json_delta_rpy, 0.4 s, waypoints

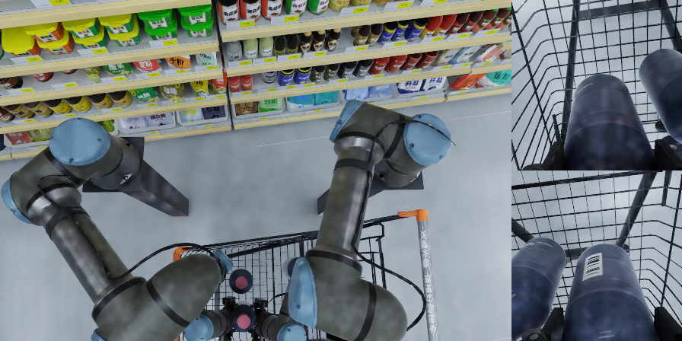R -474 8 -889, 1 35 -94, -100 8 2, 79. L -468 71 -886, -3 -27 -96, 100 -9 -1, 80. Camera -261 6 474, 23 -1 -97, -1 -100 1

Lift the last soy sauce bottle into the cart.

{"right": {"position": {"x": 0.4, "y": 5.8, "z": -23.0}, "rotation": {"roll": 0.5, "pitch": -0.5, "yaw": 0.6}, "grip": 0.89}, "left": {"position": {"x": -9.5, "y": -4.6, "z": -18.5}, "rotation": {"roll": -1.0, "pitch": 0.6, "yaw": 1.3}, "grip": 0.90}}
